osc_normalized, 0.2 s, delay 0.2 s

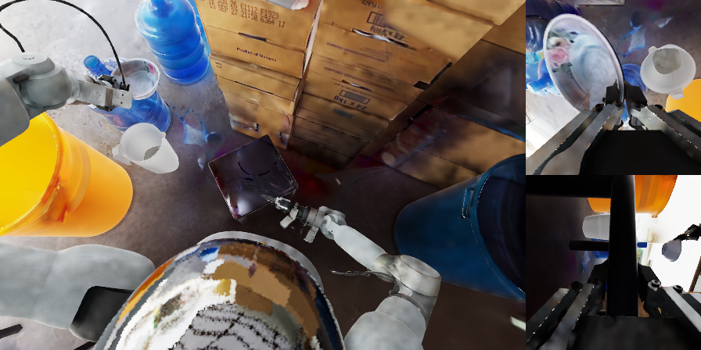R 323 50 221, 14 99 -4, 2 4 100, 30. L 452 513 542, 47 7 -88, -88 3 -47, 8. Camera 132 -2 1228, 27 7 -96, 27 -96 0

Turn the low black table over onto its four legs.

[-0.001, -0.002, -0.005, 0.003, 0.002, -0.002, 1.00, 0.000, 0.000, 0.000, 0.000, 0.000, 0.000, 1.00]
